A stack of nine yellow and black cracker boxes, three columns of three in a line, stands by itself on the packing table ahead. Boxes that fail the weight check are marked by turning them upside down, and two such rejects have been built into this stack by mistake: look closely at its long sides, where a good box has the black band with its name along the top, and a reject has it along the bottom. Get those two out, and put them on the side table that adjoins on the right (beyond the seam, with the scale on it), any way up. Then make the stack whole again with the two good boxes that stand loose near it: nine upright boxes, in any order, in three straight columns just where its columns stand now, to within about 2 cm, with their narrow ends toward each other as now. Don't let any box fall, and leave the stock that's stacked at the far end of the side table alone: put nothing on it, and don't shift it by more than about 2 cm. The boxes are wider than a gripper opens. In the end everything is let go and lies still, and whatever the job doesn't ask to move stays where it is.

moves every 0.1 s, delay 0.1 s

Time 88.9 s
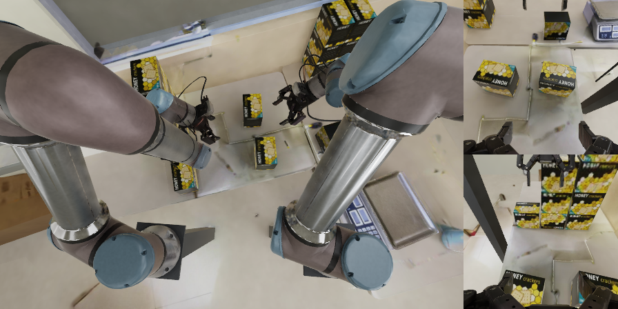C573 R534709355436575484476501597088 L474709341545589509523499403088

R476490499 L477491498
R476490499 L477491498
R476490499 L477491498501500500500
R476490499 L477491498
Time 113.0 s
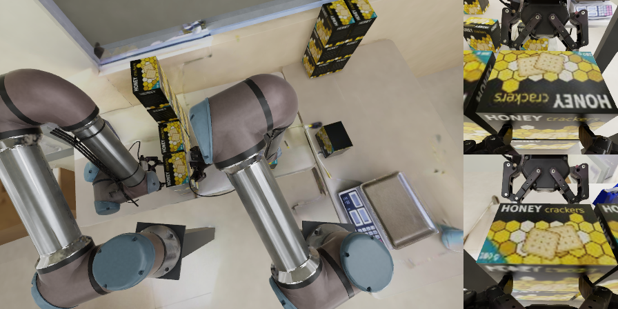C573 R439747308438577486479500598088 L416747304562577513521500402088

R495498498 L505498500
R495498498 L505498500
R494499499 L505499501
R494499499 L505499501
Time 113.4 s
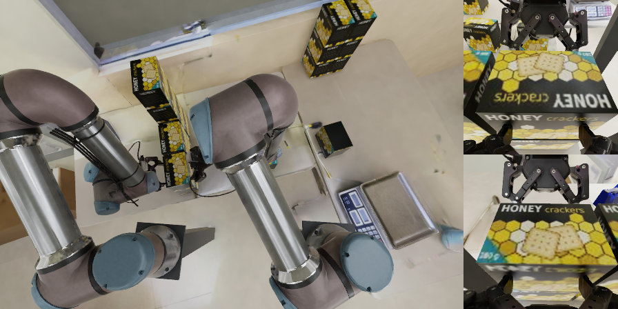C573 R439747308438577486479500598088 L416747303562577513520500402088

R495498498 L505499500
R495498497 L505498500
R501498499 L499498499
R506498501 L493498499
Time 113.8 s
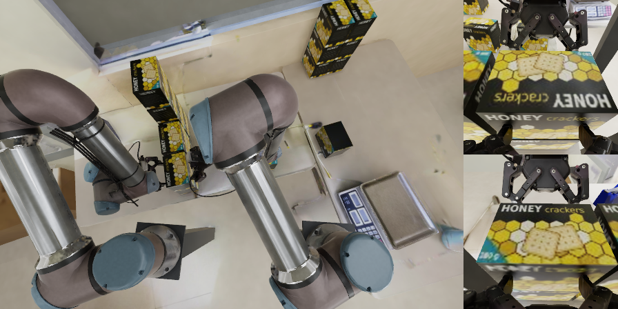C573 R439747308438577486479500598088 L416747303563577513520500402088

R511498503 L487498498
R517498504 L482499497
R517499505 L482499498
R517498506 L481499500
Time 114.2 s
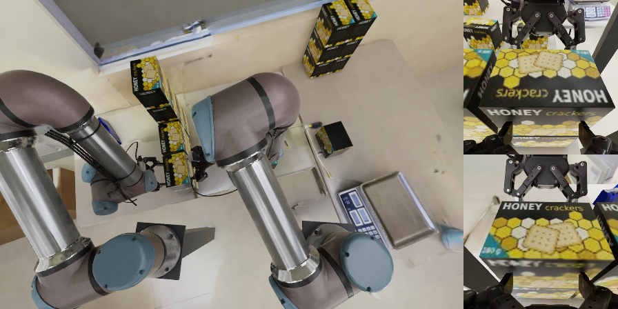C573 R441747308437577486478500598088 L414747303563577513520500402088

R516498508 L480498502
R516497510 L478498503501501500500
R513497509 L481498503
R512496512 L481497506
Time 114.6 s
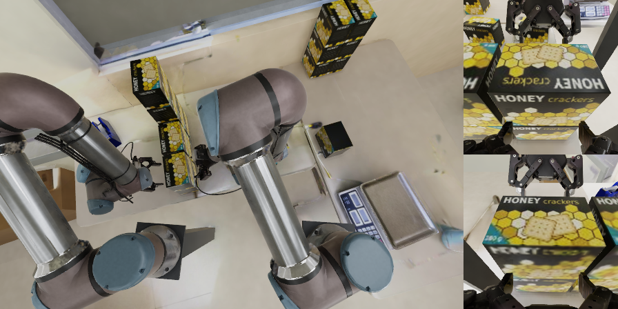C573 R444747310437577486478500598088 L409747303563577513520500402088

R511496514 L482497508
R508496512 L486497508
R506496515 L487497511
R504496518 L488497514
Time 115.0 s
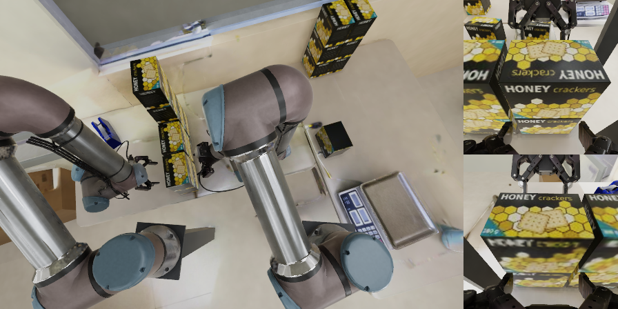C573 R447747313437577486478500598088 L405746304563576513519500402088

R503496519 L490497515
R501495521 L491497518
R500495522 L492496520
R499495524 L493496522
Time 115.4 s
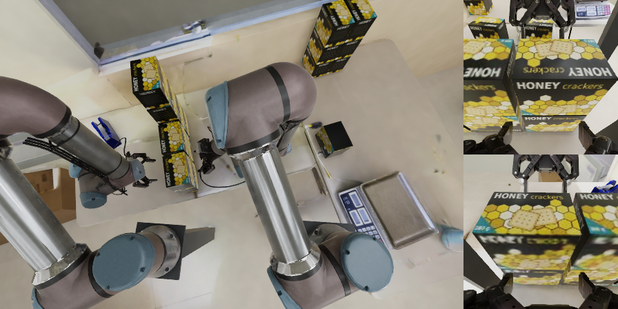C573 R448746317437577486478500598088 L403746308563576513519500402088

R498495525 L494496524
R497495525 L494496524
R497495526 L494496525
R497495521 L495496520
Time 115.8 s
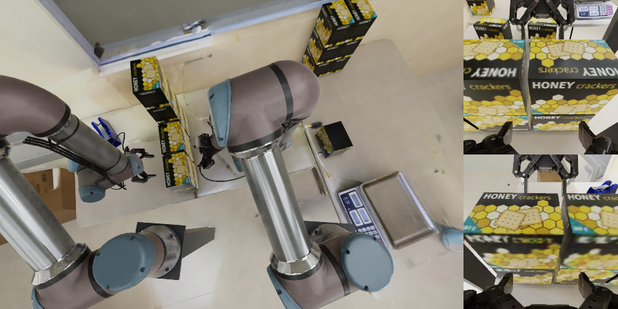C573 R447745322437577486478500598088 L401745313563576513519500402088

R497495521 L496496520
R497495521 L496496520
R496495522 L496496522
R495495524 L496496523
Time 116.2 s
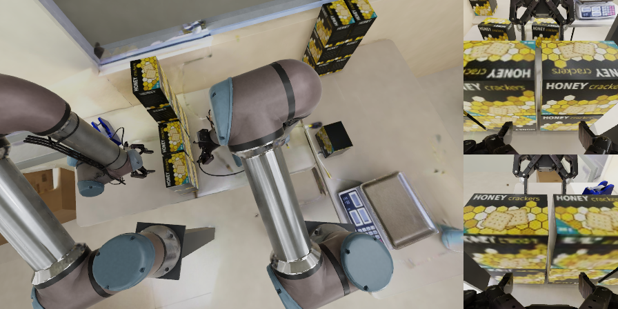C573 R446744327437577486478500598088 L400744318563576513519500402088

R495495524 L495496524
R495495525 L495496525
R495495524 L495496524
R496495523 L496496523
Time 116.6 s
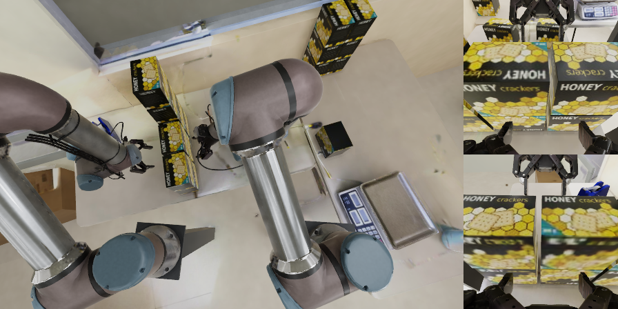C573 R445744333437577486478500598088 L399743323563576513519500402088

R496496520 L497496520
R496496519 L497496519
R496496517 L498496517
R496497516 L498497516
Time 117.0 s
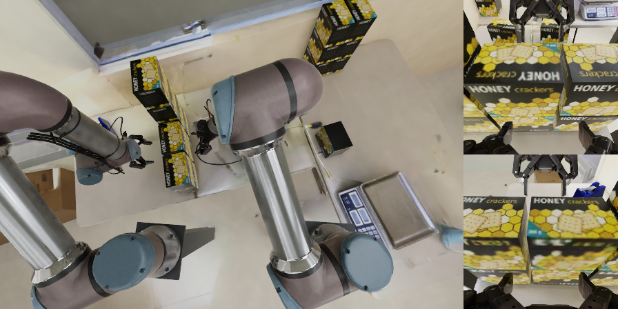C573 R444743338437577486478500598088 L398743328563576513519500402088

R497497514 L498497515
R497497513 L498497514
R498498511 L499497512
R498498510 L499497511
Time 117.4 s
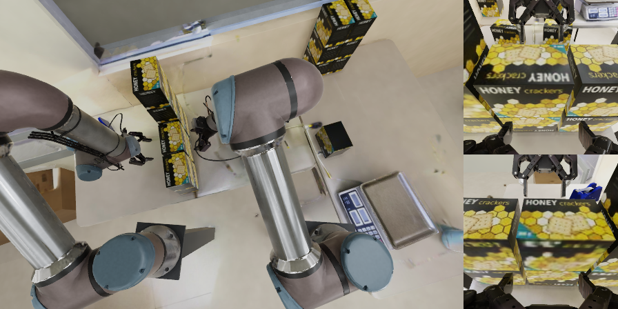C573 R443742341437577486478500598088 L397742331563576513519500402088

R498499509 L499498510
R498499508 L499498509
R499499507 L499498509
R499499507 L499498508500499500500
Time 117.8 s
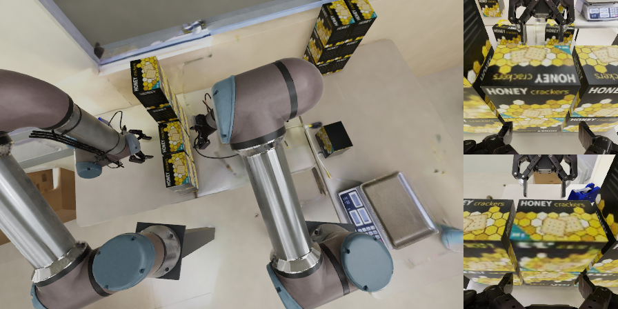C573 R442742343437577486478500598088 L397742334563576513519500402088

R499500506 L499498507
R499500505 L500498506
R499500505 L500498506
R500500504 L500499506
